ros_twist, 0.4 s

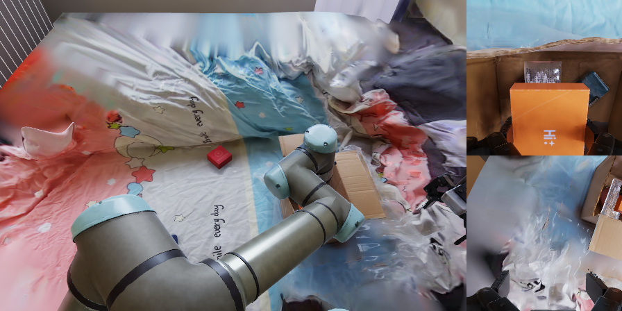R 430 -520 299, 0 0 -100, 91 42 0, 87. L 587 -296 108, 2 -17 -98, 99 11 1, 77. Camera 121 -52 916, 63 1 -78, 2 -100 0

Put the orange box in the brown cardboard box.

right_twist: {linear: {x: 0.000, y: 0.000, z: 0.000}, angular: {x: 0.00, y: 0.00, z: 0.00}}
right_gripper: {position: 0.088}
left_twist: {linear: {x: -0.003, y: 0.005, z: -0.063}, angular: {x: 0.00, y: 0.00, z: 0.00}}
left_gripper: {position: 0.036}
